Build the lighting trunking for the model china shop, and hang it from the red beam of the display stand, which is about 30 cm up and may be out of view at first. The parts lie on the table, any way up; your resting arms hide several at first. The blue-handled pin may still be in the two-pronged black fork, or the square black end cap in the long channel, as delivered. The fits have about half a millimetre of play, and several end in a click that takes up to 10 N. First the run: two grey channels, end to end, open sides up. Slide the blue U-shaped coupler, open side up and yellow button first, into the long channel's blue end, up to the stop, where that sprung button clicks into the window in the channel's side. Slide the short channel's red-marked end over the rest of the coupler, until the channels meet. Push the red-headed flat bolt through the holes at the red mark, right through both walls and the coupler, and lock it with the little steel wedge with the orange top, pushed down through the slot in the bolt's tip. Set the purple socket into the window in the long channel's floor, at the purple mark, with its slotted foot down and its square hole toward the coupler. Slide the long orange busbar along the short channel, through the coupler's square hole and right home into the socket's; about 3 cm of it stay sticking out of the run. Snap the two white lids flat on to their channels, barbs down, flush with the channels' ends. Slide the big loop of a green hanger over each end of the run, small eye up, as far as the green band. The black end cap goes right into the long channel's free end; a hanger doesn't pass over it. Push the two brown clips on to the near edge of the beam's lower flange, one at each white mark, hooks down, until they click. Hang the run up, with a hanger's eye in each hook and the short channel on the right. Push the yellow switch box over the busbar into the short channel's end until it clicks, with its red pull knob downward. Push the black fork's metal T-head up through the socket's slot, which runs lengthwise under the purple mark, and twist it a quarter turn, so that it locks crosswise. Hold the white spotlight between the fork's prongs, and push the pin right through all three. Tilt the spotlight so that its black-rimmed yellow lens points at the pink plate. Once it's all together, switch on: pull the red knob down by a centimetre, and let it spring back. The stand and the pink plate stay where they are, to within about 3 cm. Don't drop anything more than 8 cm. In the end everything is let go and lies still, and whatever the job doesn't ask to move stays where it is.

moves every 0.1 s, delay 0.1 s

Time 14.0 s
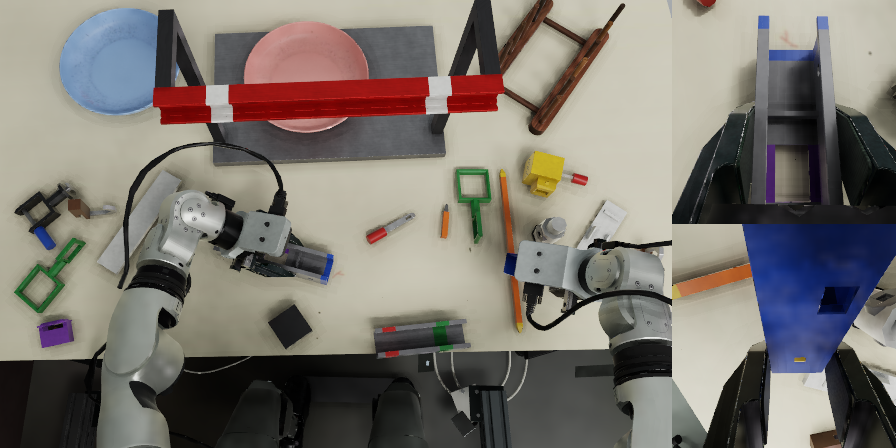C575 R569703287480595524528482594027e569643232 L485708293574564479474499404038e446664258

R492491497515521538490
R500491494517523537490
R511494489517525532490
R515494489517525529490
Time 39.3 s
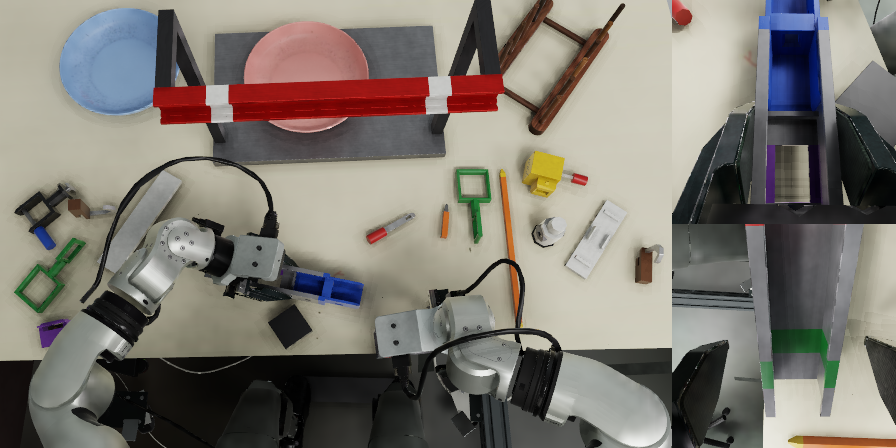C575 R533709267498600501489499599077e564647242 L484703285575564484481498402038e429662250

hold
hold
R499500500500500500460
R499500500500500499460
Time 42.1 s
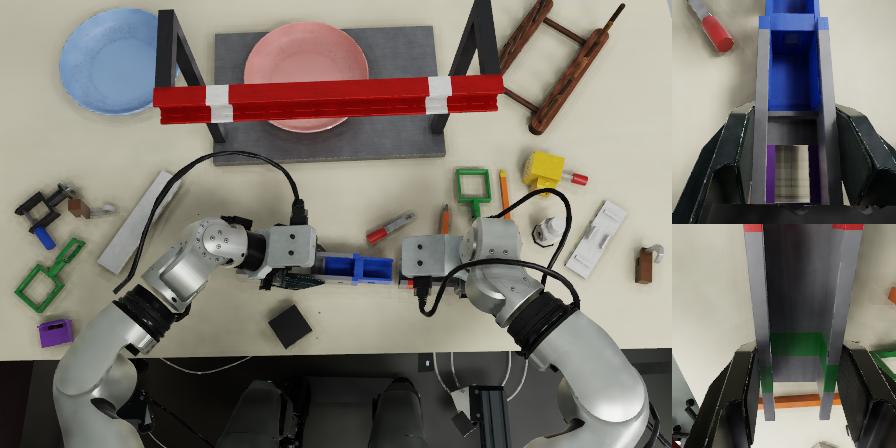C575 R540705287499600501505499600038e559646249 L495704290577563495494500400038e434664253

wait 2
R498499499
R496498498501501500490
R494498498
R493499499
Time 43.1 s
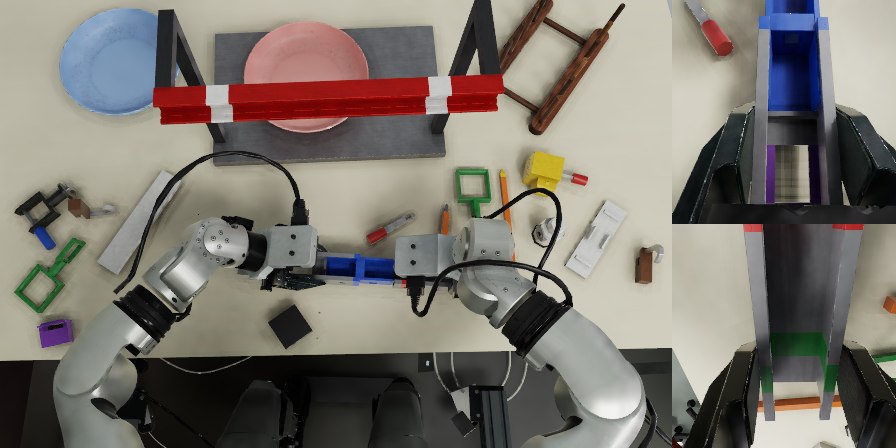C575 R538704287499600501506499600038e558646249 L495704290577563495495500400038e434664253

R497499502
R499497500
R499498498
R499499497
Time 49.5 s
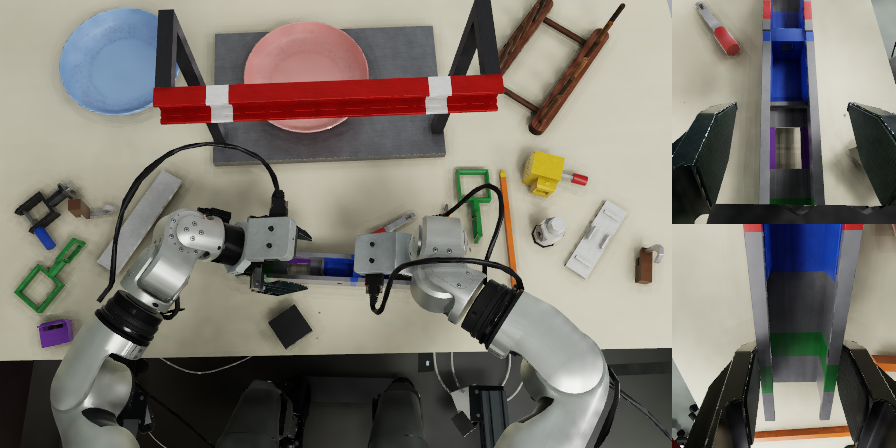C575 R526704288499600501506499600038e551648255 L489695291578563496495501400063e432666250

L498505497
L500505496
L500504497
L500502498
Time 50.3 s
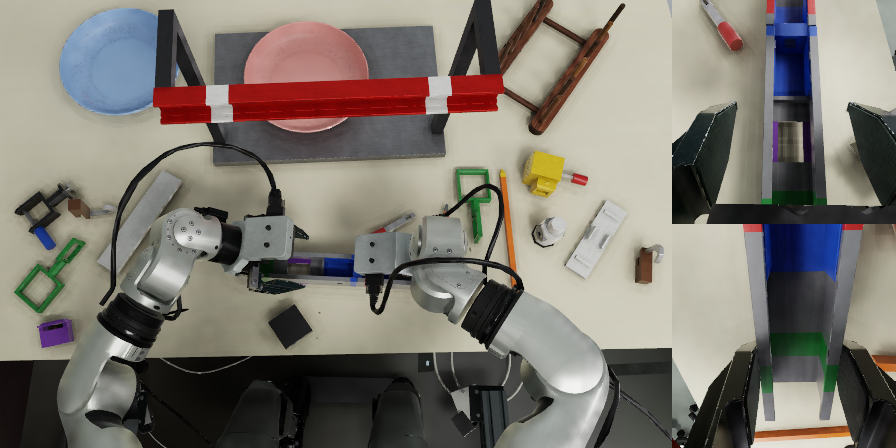C575 R526704288499600501506499600038e551648255 L488696290578563496495499400063e432668249

L491497500501494498500
L482494500502487496500
L469487502505476494500
L463480503507470491500
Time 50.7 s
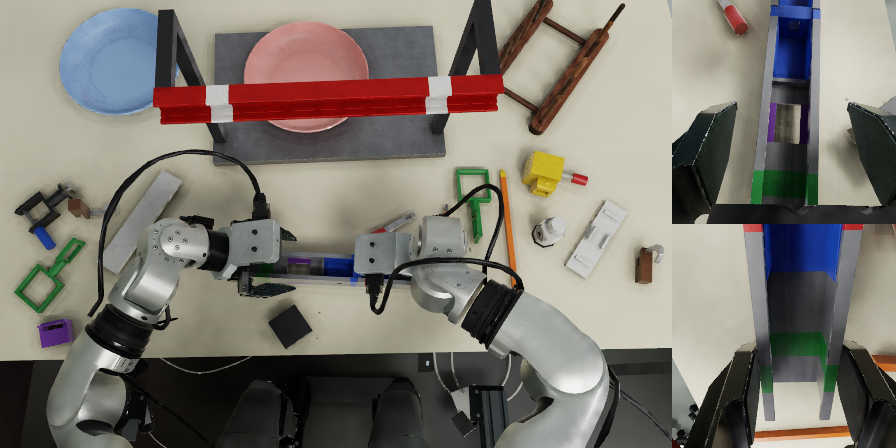C575 R526704288499600501506499600038e551648255 L482696290579561507510500400063e428669242

L456475504510465490500
L454472505511462489500
L452470506512461489500
L450470507512461489500
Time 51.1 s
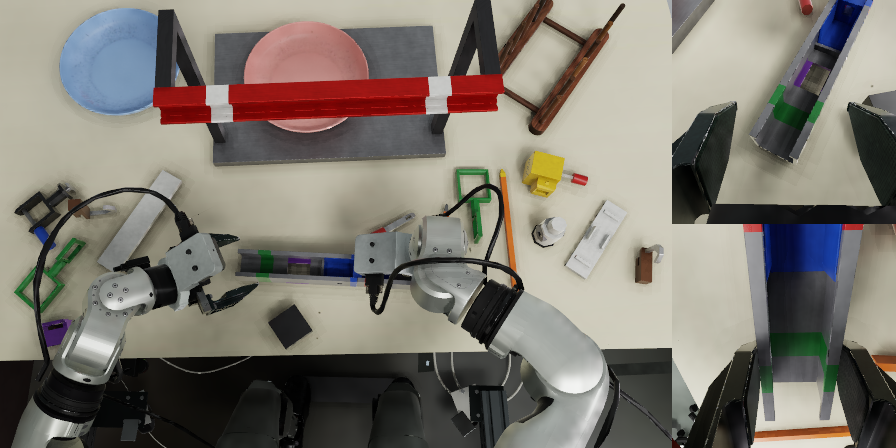C575 R526704288499600501506499600038e551648255 L465691291572551547553504415063e420672226

L448470507513460490500
L447473505511460490500
L448475503510462491500
L449479501509464492500
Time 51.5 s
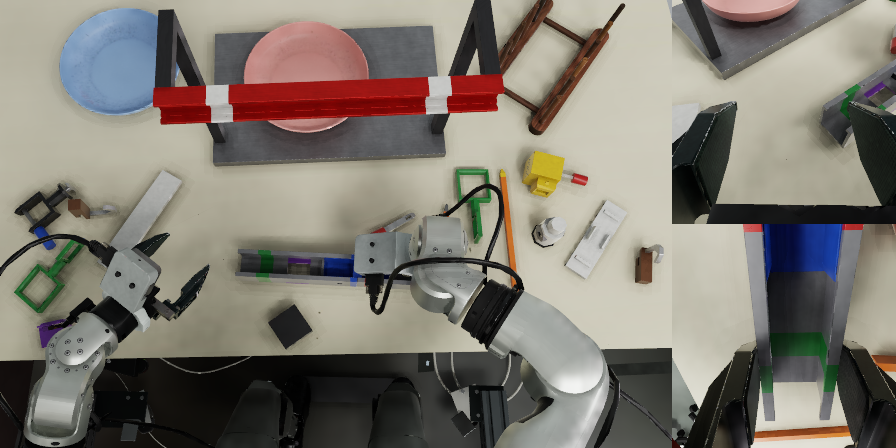C575 R526704288499600501506499600038e551648255 L447682293546535582587503450063e422677213

L457485499506471493500
L464489499505476494500
L480495499502486497500
L492500498500494499500
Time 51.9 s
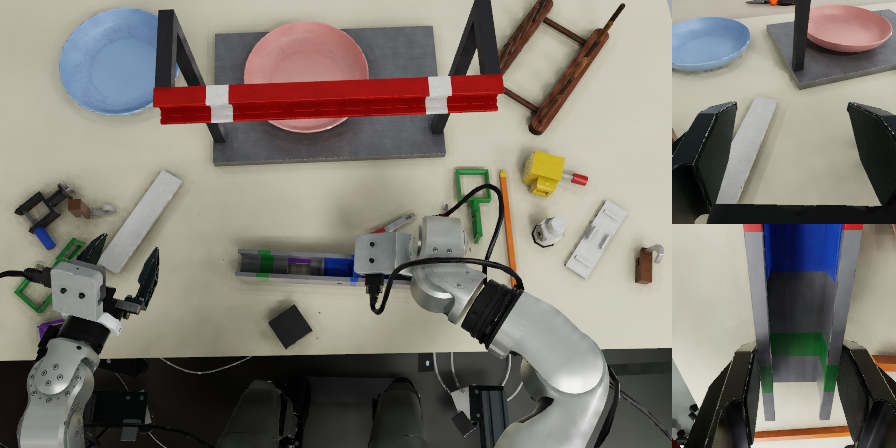C575 R526704288499600501506499600038e551648255 L434677294520525595598499479063e426680209

L500502498
L501503499
L501503499
L501503499
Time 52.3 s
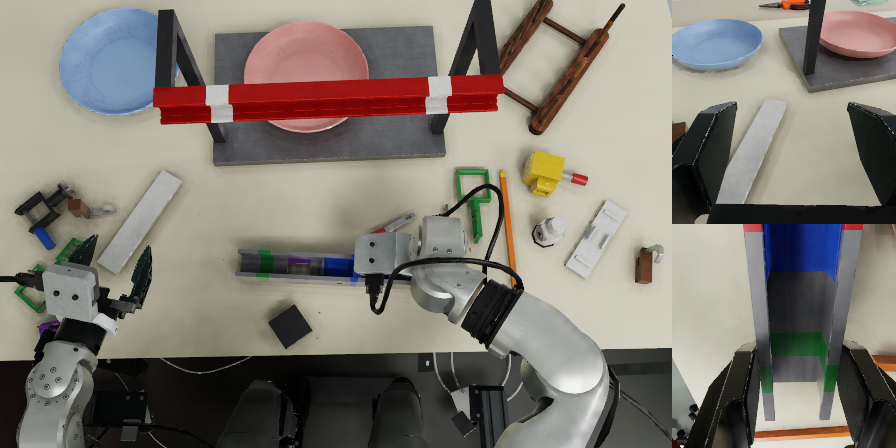C575 R526704288499600501506499600038e551648255 L433677294519525595598499480063e426681208

L501504499
L501503499
L501502499
hold
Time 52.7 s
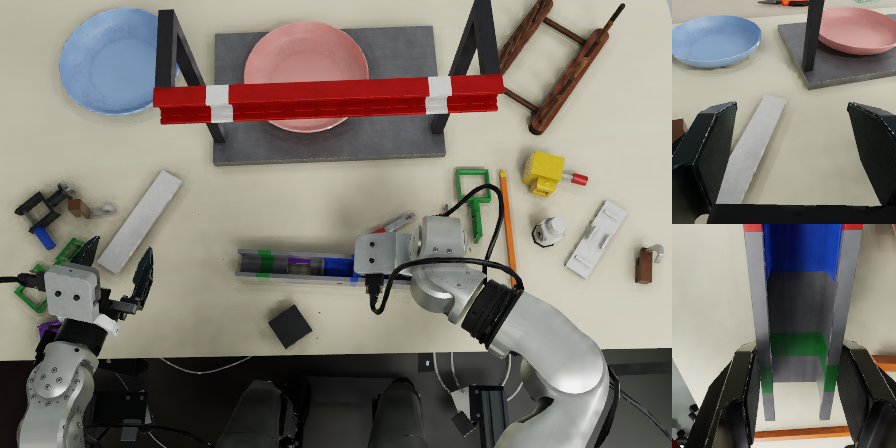C575 R526704288499600501506499600038e551648255 L433678293519526595598499480063e426681208

hold
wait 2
Re500515497
Re499526494
R500497503
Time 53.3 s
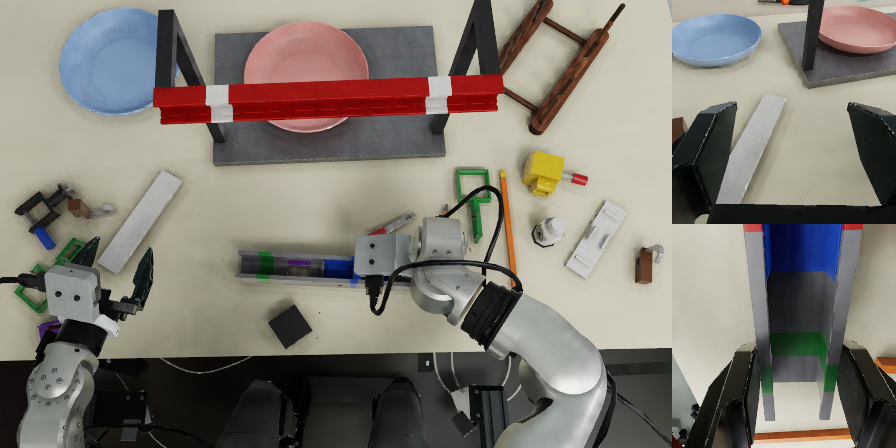C575 R526706286498600498506502600038e551650254 L433678293519526595598499480063e426681208

R501493507503500500490
R502498501
R500504495497501501490
R499504494497501501490
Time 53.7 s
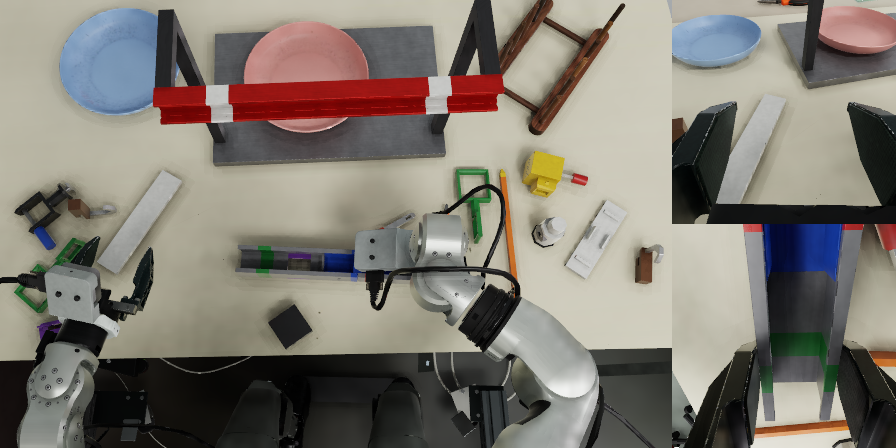C575 R526704288499600502506498600038e551653253 L434678293520526595598499480063e426681208

R500502497
hold
hold
hold
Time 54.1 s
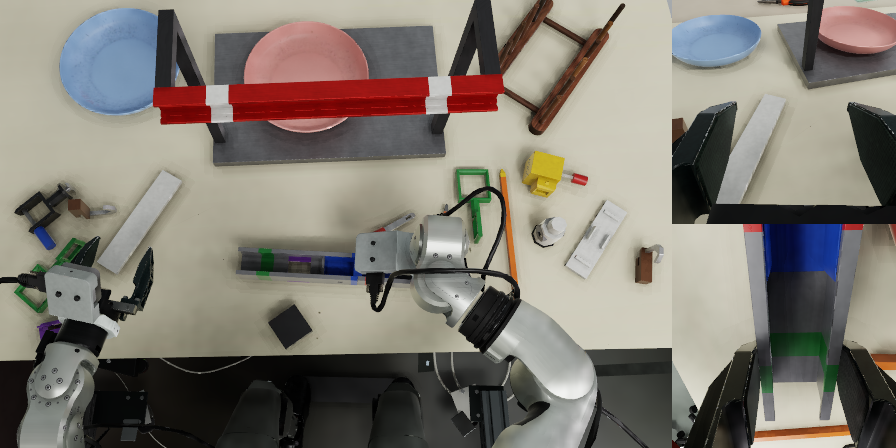C575 R526704288499600501507499600038e551654253 L434678293520526595598499480063e426681208

hold
R507493498500504500490
R515486497500509500490
R531473494500518500490
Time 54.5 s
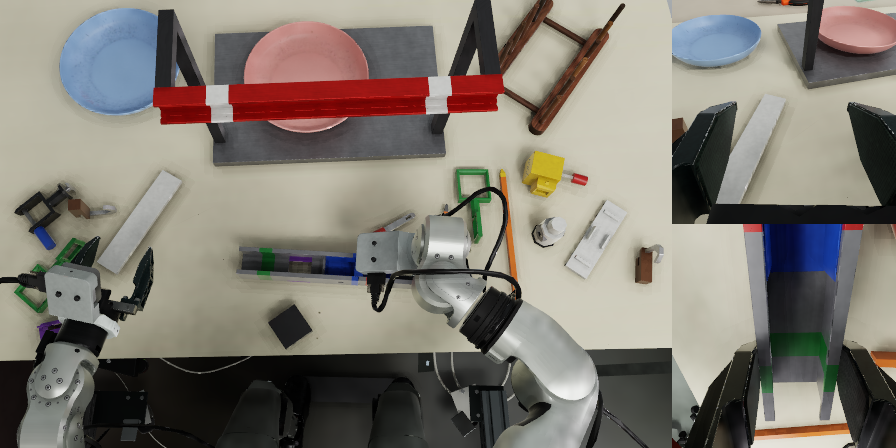C575 R529703287499600501511499599038e554652252 L434678293520526595598499480063e426681208

R541463493500525501490
R553463491500533501490e527466481
R556471488499536502490e524469478
R561492486499538502490
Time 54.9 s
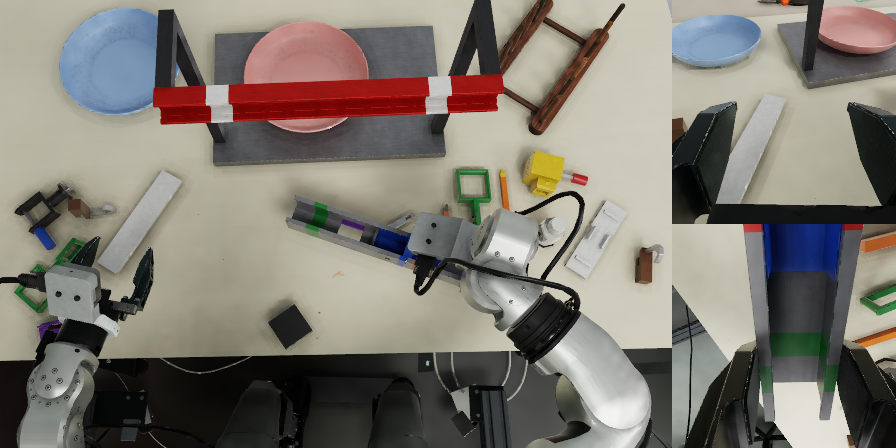C575 R547690285500600503545497589038e561645246 L434678293520526595598499480063e426681208

R561508486498538502490
R552514491500533501490
R545512495501528501490
R527507497501517501490
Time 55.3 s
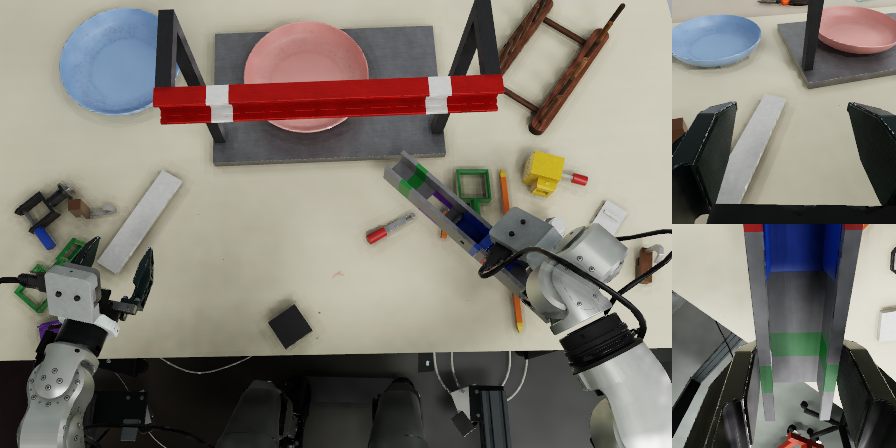C575 R564694280500600501576500565038e566643241 L434678293520526595598499480063e426681208

R514502499501509500490e502495498
R505498500e501493499
R504500497
R504502496
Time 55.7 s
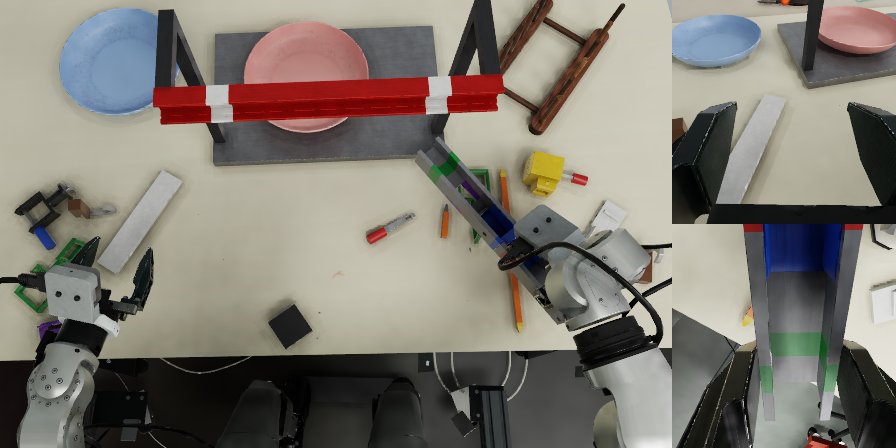C575 R567694280500600502580499560038e566642240 L434678293520526595598499480063e426681208

R504501498
R503500498
R502500499
hold
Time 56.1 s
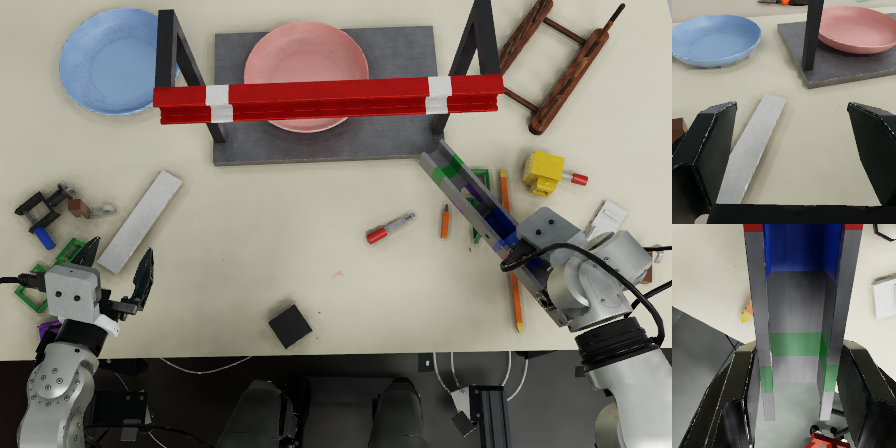C575 R568694280500600502580499559038e566642240 L434678293520526595598499480063e426681208

hold
hold
hold
L511504502499503501491
L521507503498507502491
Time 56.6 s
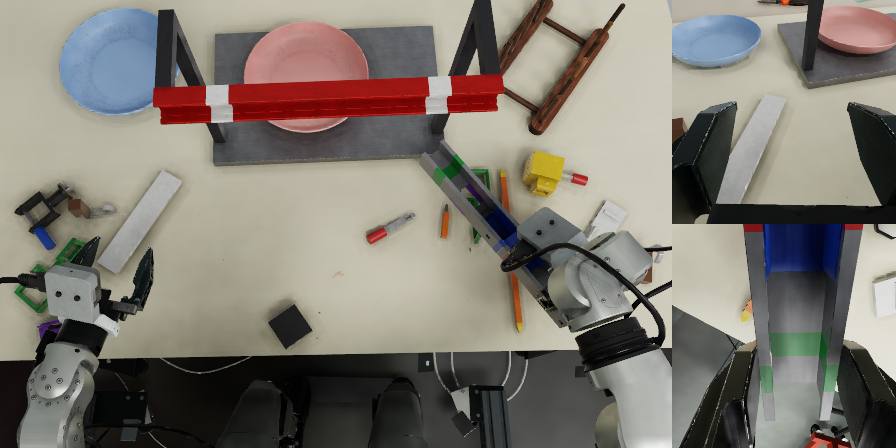C575 R568694280500600502581499559038e566642240 L434678293520526594598499479060e426681209

L541514505496513504494
L554519507494518505500
L566524508492522506500
L569527507491523507500
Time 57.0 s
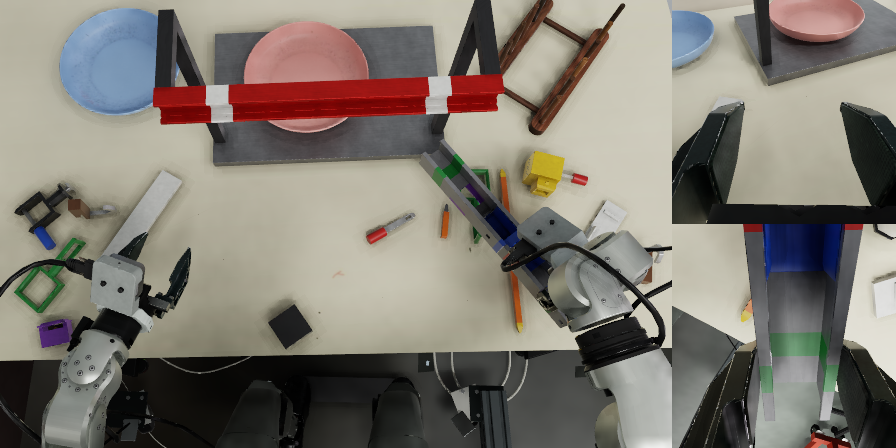C575 R568694280500600502581499559038e566642240 L452682295538531587592501460054e427681215

L569530507490523508500
L569532506490523508500
L570534505490523508500
L571534505490523507500
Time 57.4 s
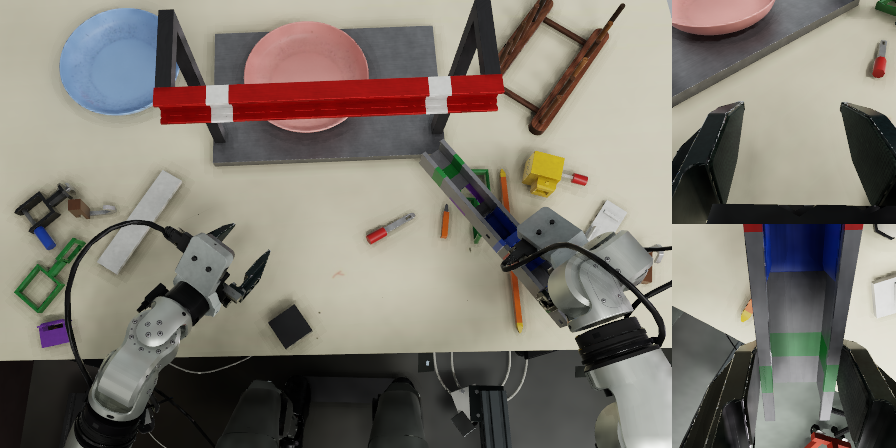C575 R568694280500600502581499559038e566642240 L477691298557542570576503436054e431681228

L567531505490522508500
L564530505491521508500
L552527503492518507500
L541522503494515506500
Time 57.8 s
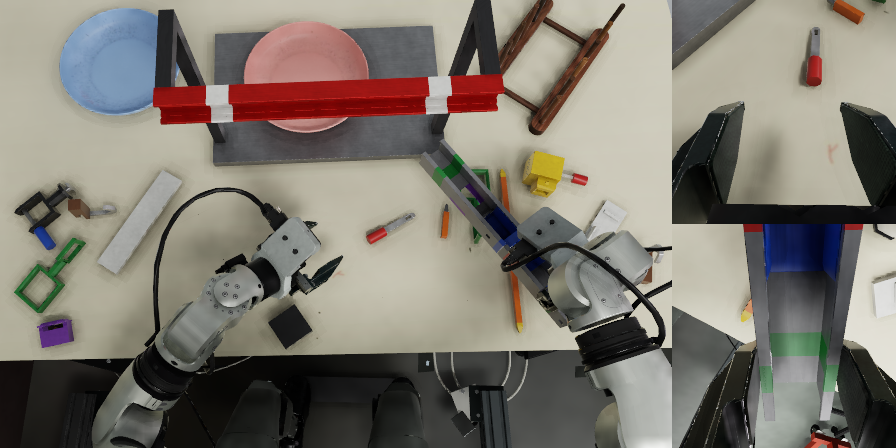C575 R568694280500600502581499559038e566642240 L501700299570553548557500418054e439680241

L522512503497508504500
L510505502500504502500
L502499502
L503496502
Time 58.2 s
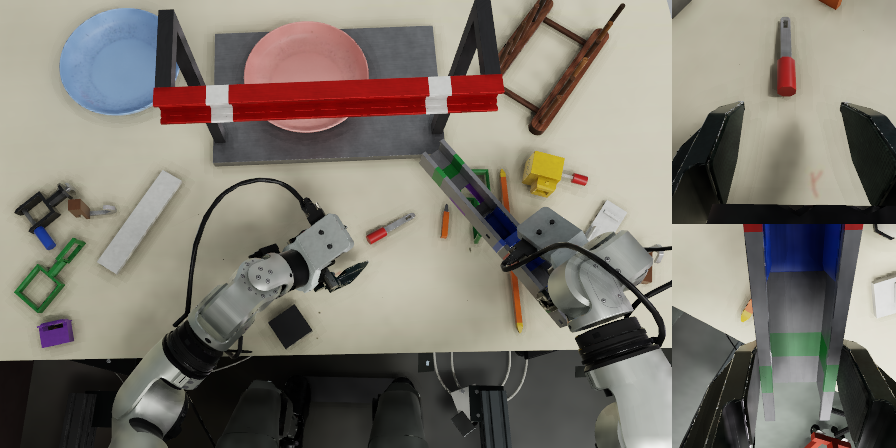C575 R568694280500600502581499559038e566642240 L506704299571557542551499414054e444679246

L502496502
L502496502
L501496502
L501497502
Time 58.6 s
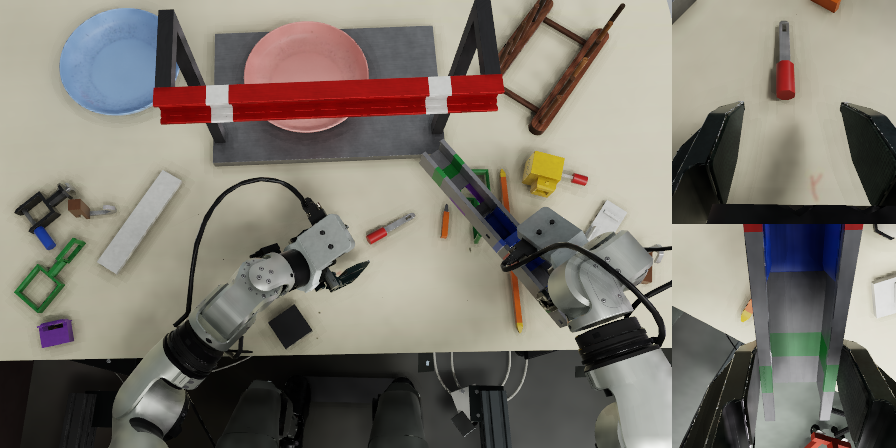C575 R568694280500600502581499559038e566642240 L506703299571556542551500414054e444679246

L501498501
hold
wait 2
L507508506
L515517511499499501500
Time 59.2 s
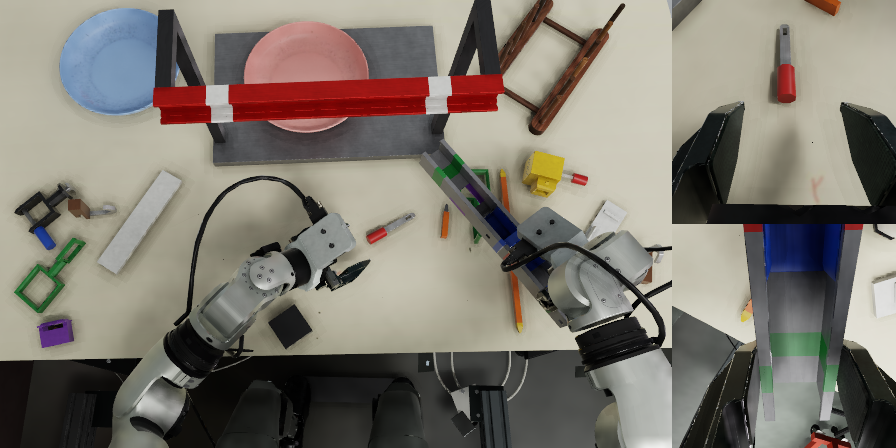C575 R568694280500600502581499559038e566642240 L506704300571556542551500414054e446679247

L517521512
L512521511
L509516508
L509512506
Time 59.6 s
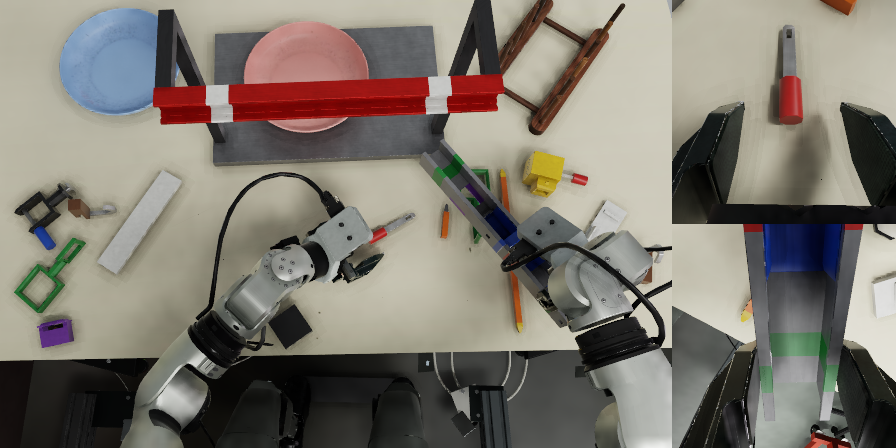C575 R568694280500600502581499559038e566642240 L512710303570557542552500414054e451678248

L505506504
L502503502
hold
hold
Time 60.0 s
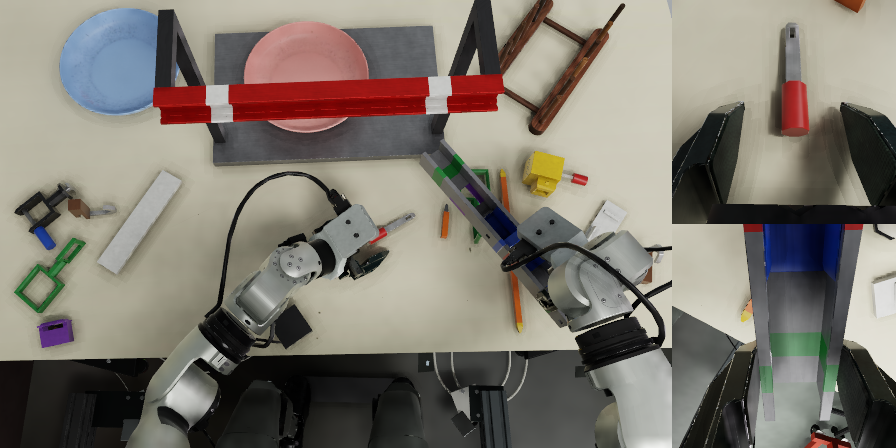C575 R568694280500600502581499559038e566642240 L513712305570558542552500415054e453678249

hold
hold
hold
L501500499501501500460
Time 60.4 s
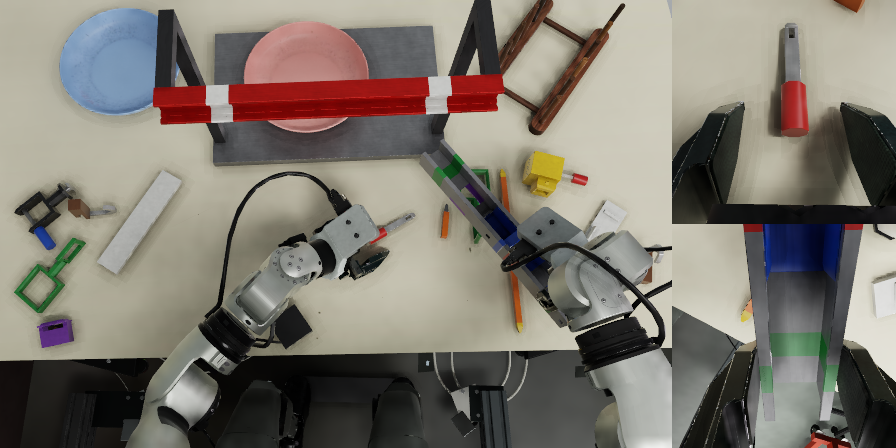C575 R568694280500600502581499559038e566642240 L513711304570557542551500414054e453678249

L501500499500500500460
L500500500500500500460
L500500500500500500479
L500500500500500500487
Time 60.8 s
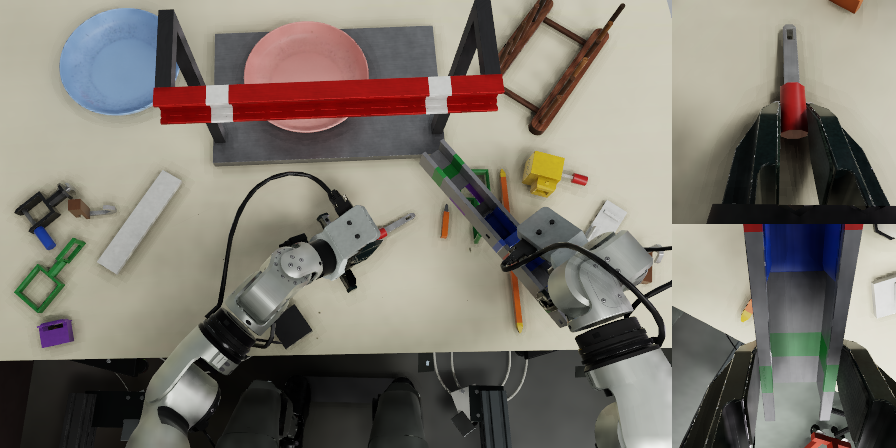C575 R568694280500600502581499559038e566642240 L514711304570557542551501414014e453678249

L500500500500500500487
L500500500500500500487
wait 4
L500494500
L500488500
R490499504500497500490 L497484495500497499490
R481498508500495500490 L493484491500493498490
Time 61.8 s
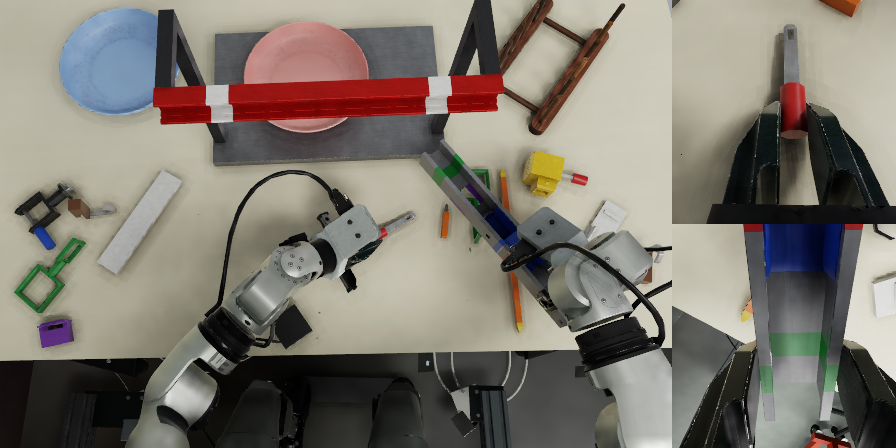C575 R567694280500600502580499559038e565642241 L513709304570558543552502414013e452679247

R464498515500490500490 L485487477501485496490
R451498520500487500490 L477490468502478496490
R440504523500484500490e470500532 L472490461503473495490
R439510524499484499490e463502533 L472488462505471495490
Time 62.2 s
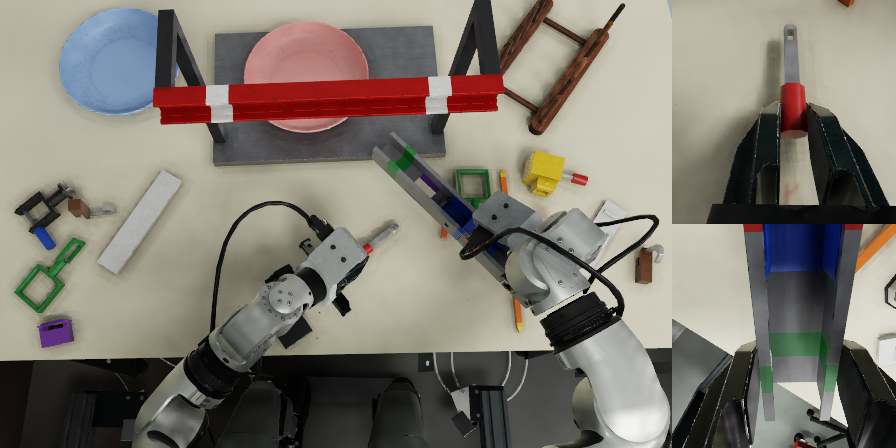C575 R550693289499600504569498572038e558644249 L505707294559555559571500429013e449686237

R442518522498486499490 L481490475505477496490
R447524522499487499490 L489490489505483498490
R460521520501490499490 L496495498503491500490
R468516519502491499490 L500500496500497500490
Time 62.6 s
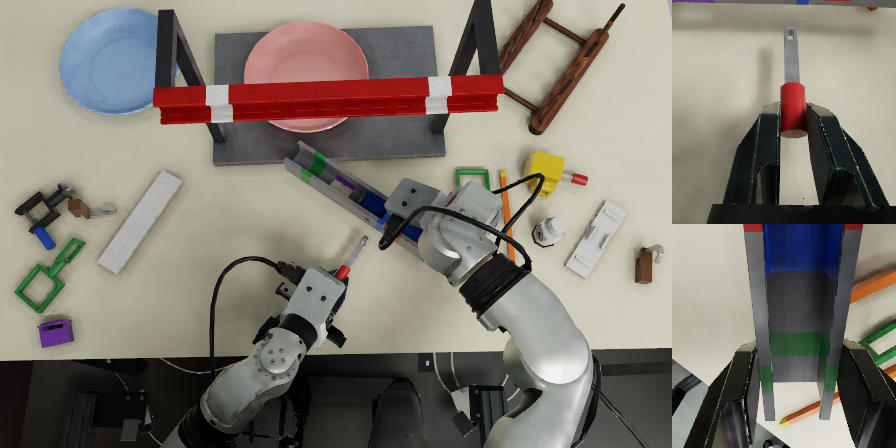C575 R528701296497600500555502584038e545646258 L500704289546549574585499448013e450691225

R486507513502495499490 L501503496
R495502507 L502503495
R502498503 L502502496
R501498502 L502502496
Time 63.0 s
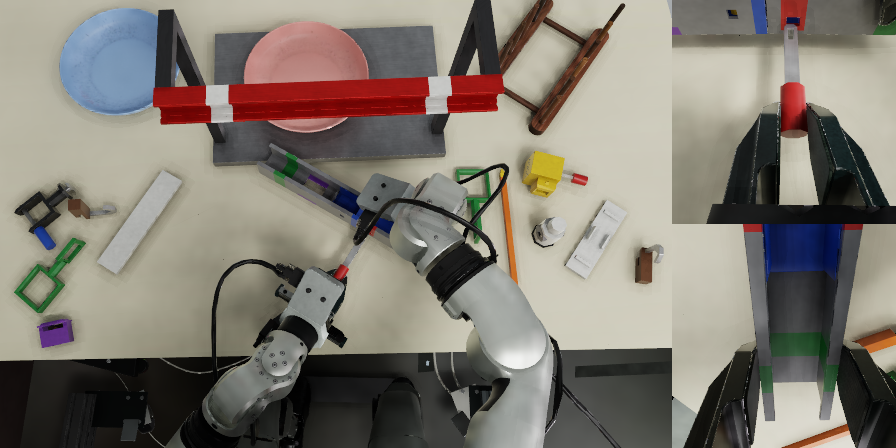C575 R525704298497600501552501585038e539648260 L500704289545550574585500448013e451691224

R501498502 L502502496
R500499502 L502502497
R500499501 L501501499
hold
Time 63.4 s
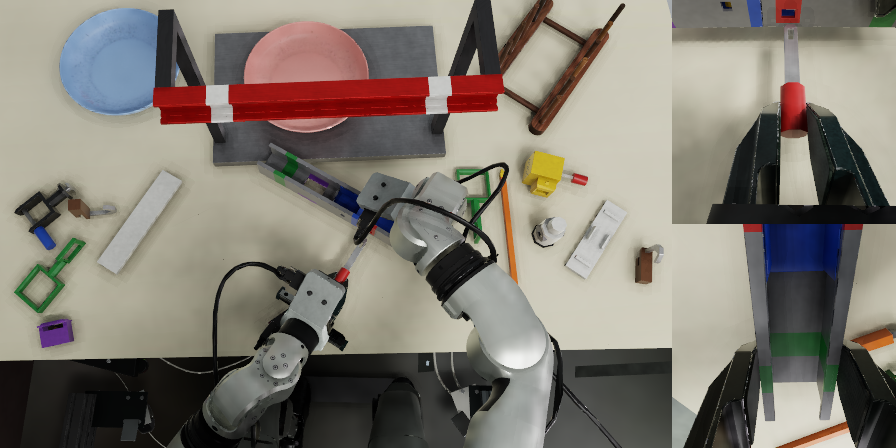C575 R525703299498600502552500586038e539648260 L500704288546550574585500448013e451691224

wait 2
L502500502500499500490
L503500505500498500490
L503499506
L502500506
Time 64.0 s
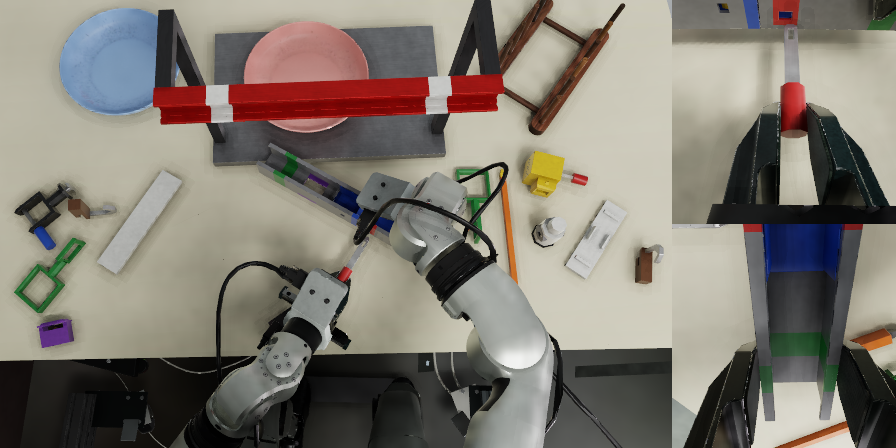C575 R525703299498600502551499586038e539648260 L501704289545550574586499449013e452691224

L501500505
L501500505
L502499506
L502499506
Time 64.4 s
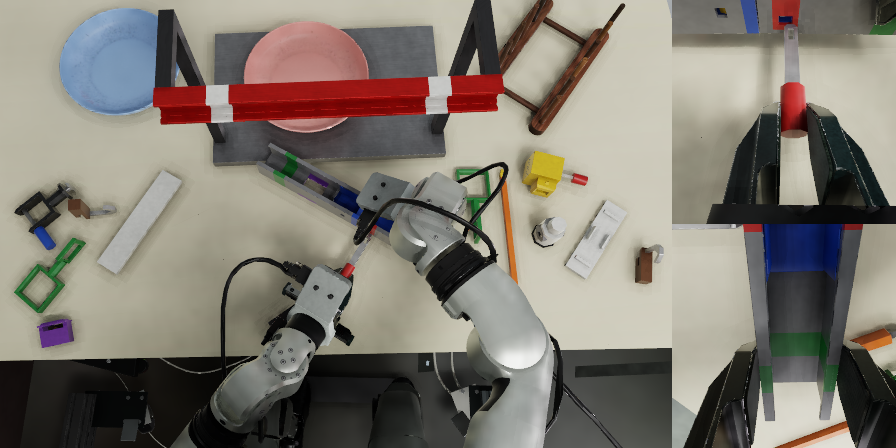C575 R525703299498600502551499586038e539648260 L502705290545551574586499449013e453691225

L502499506
L501498506
L501498506
R498501498 L502498508
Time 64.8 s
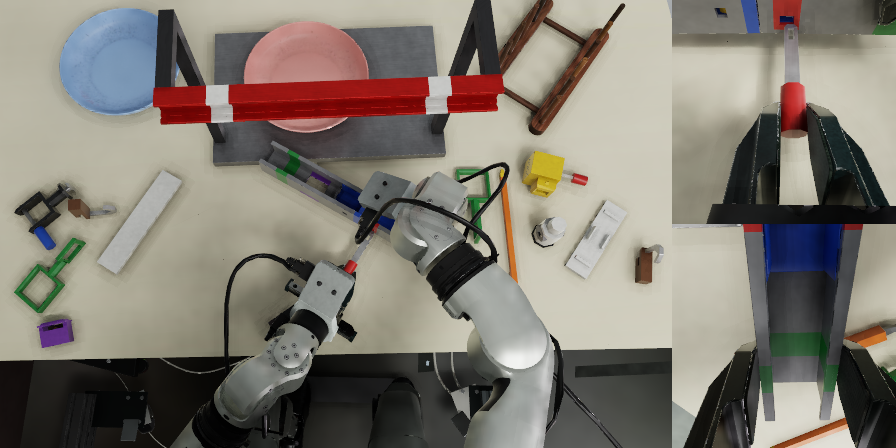C575 R526703300499600504552497585038e539648260 L503705291545551574586499449013e454691227

R497501498 L503498509
R496501497 L502497510
R500500500500500500490 L500500500500500500490
R500500500 L500500500
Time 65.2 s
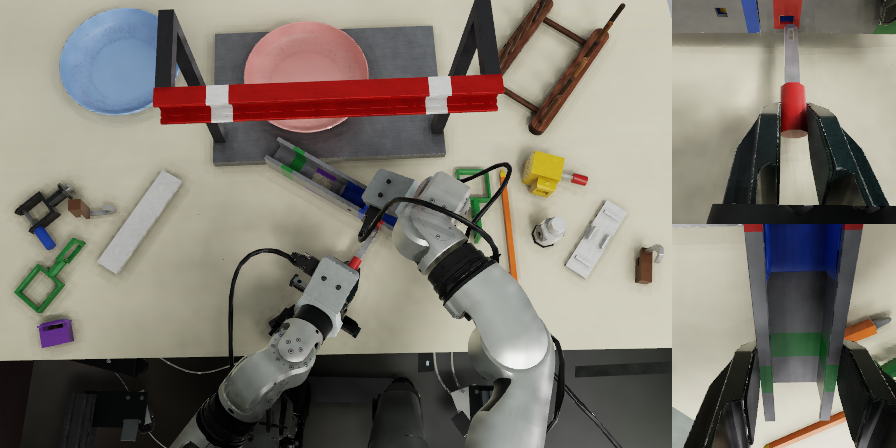C575 R528703300501600505553495585038e539648260 L504705292545551573585499448013e455691228

hold
L501498502
L501498502
L501499502
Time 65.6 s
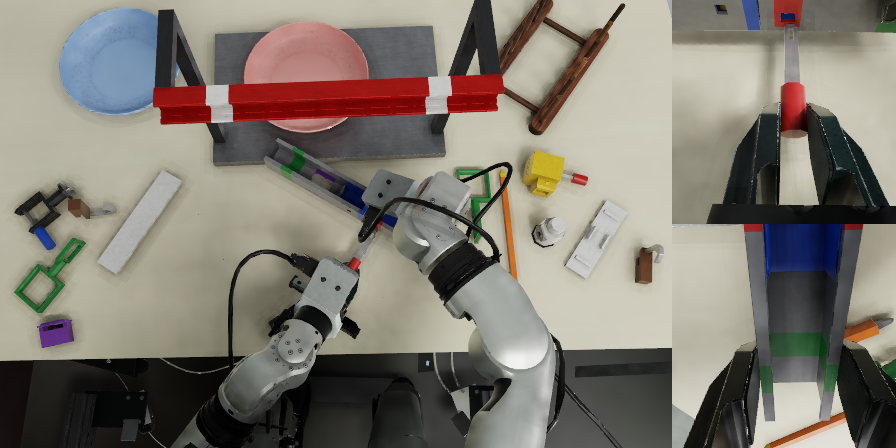C575 R527703300500600504553496585038e539648260 L504705292545551573586498448013e455691227

R498501499 L496497498
R496502498499500501490 L493495494502499500490
R495502497498500501490 L491494492
R496502498 L492495493
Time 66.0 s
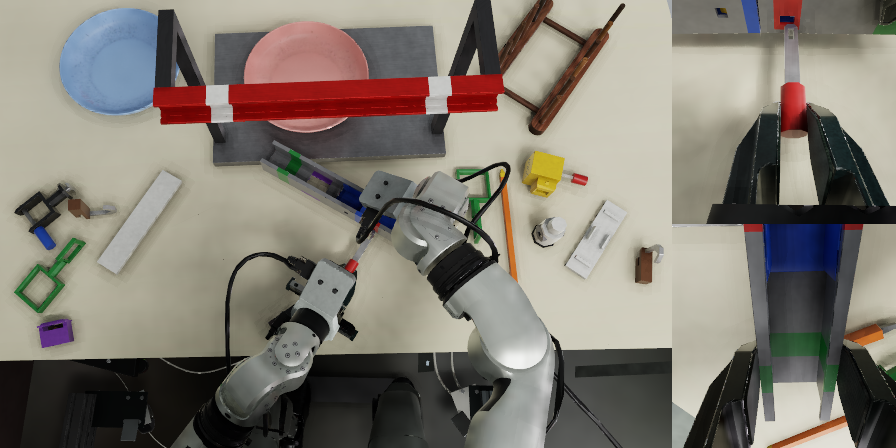C575 R525703299498600503551499586038e539648260 L502704290544551574586499449013e454691226

L495497496
R502500501 L497499498
R503500501 L498500499
R503500501 L498501499
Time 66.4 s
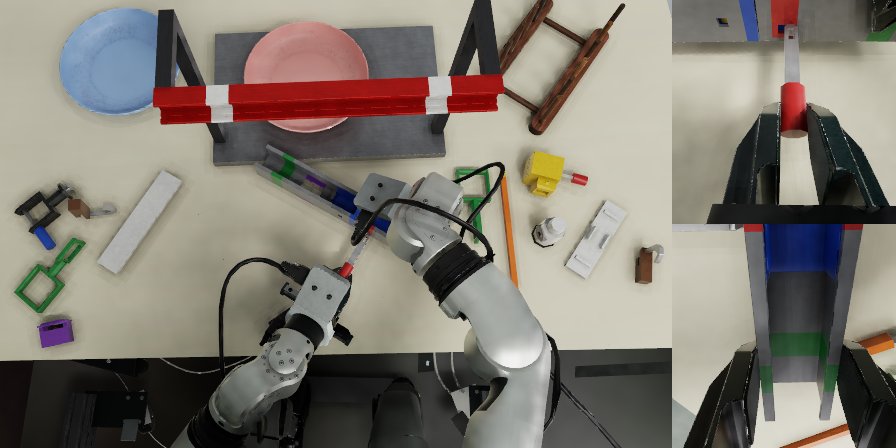C575 R524703299498600502551500586038e538648260 L501703289544550575586500449013e453691225

R503500501
R503500501
R503500501
R502500501
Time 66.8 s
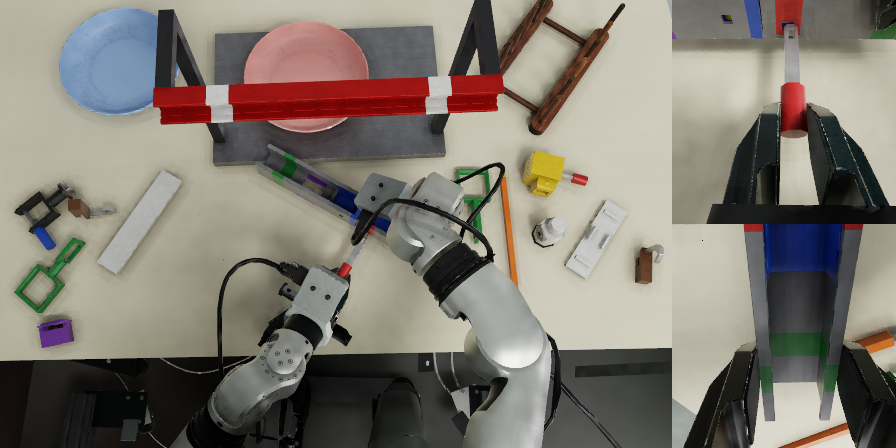C575 R525703299498600502552499586038e538648260 L501704289544550575586500449013e453691225

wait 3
L500501501
L500502501
L500502501
hold
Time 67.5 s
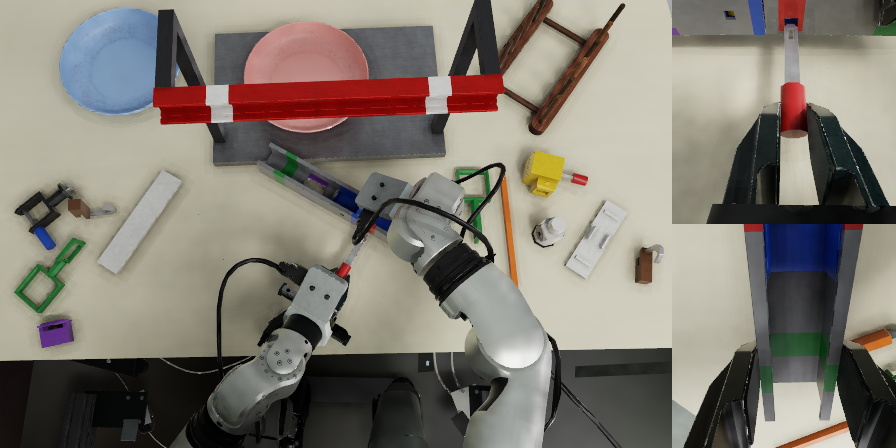C575 R525703299499600502552499586038e538648260 L500704290544550575586500450013e452691225

hold
hold
L501501500500500499490
L502502500
hold
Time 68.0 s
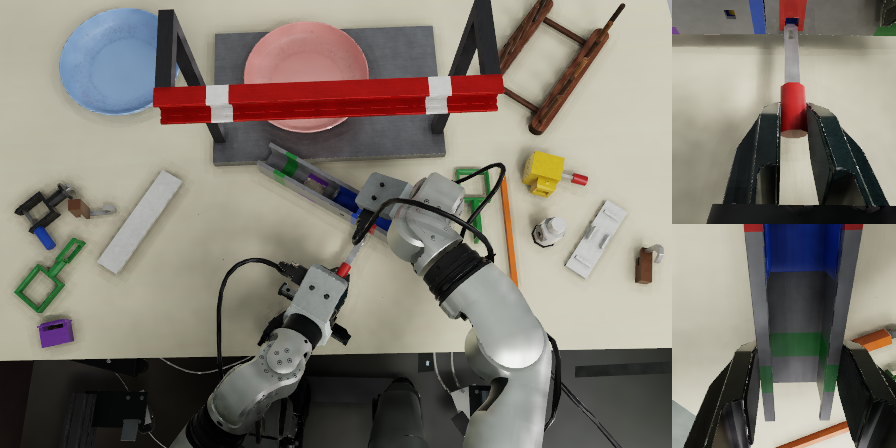C575 R525703299499600502552499586038e538648260 L501704290544550575586499450013e452691225

hold
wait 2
L501499502500500499490
L502499503
L502499505
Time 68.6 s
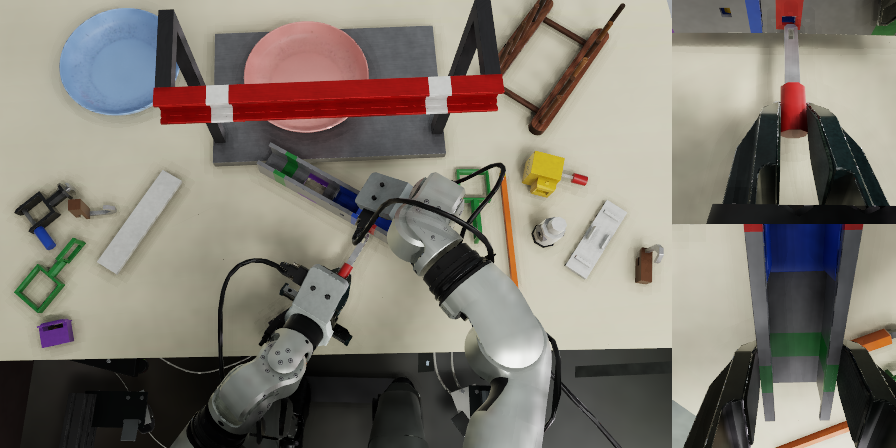C575 R525703299499600502552499586038e538648260 L501705290545550574586498449013e453691225

L502498506
L502498506
L502498505
L502498505
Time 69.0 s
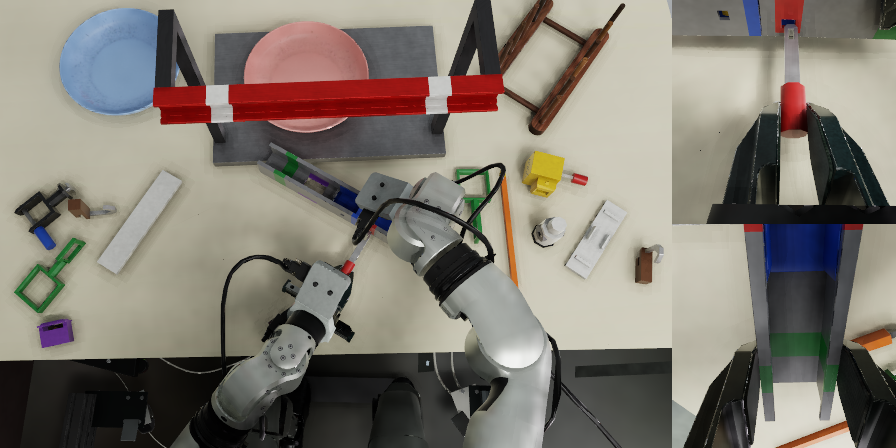C575 R525703299499600502552498585038e538648260 L502705291545550574586498449013e453691226

L502498506
L502498507
L503498508
L504498508
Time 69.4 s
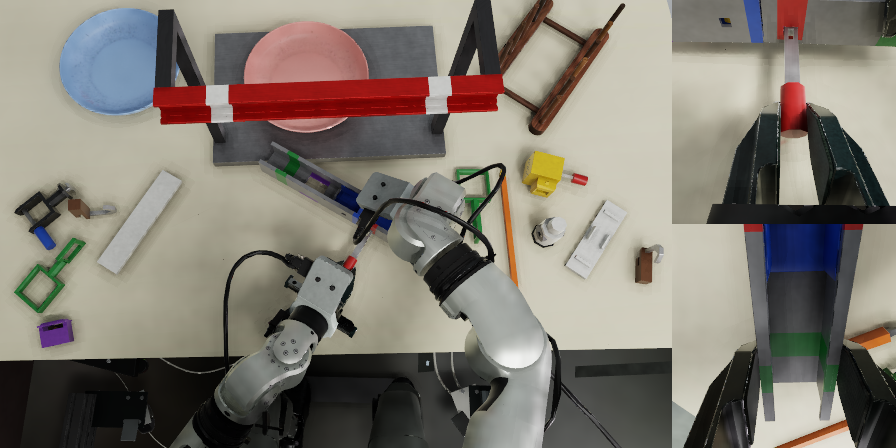C575 R525703299499600503552498585038e538648260 L503705293545550574586498450014e454691227

L504498508
L504498508
L504498508
L504498508
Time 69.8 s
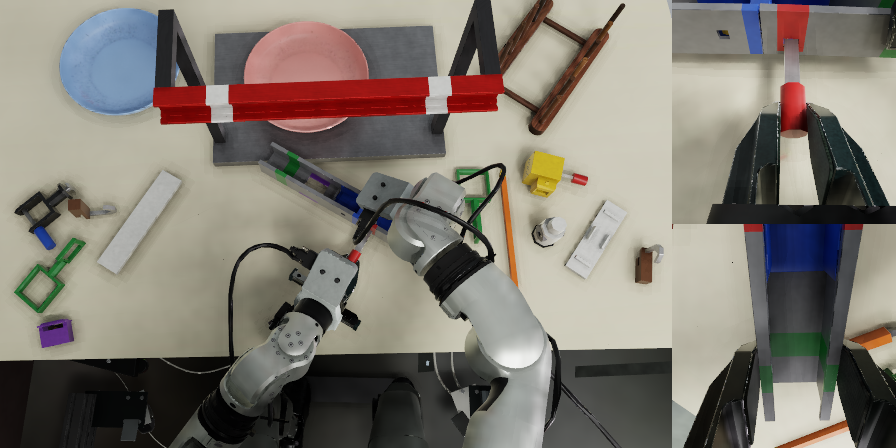C575 R525703299499600502552499585038e538648260 L504705295545550574586498450014e456690229

L504498508
L504498508
L504498508
L504498508
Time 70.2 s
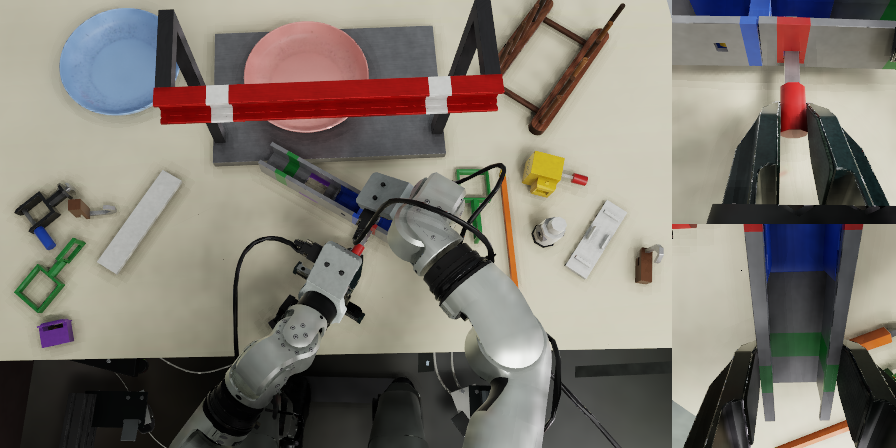C575 R525703299499600502552498585038e538648260 L506705297545550574586498450014e457690231

L504498508
L504498508
L505498508
L504498508
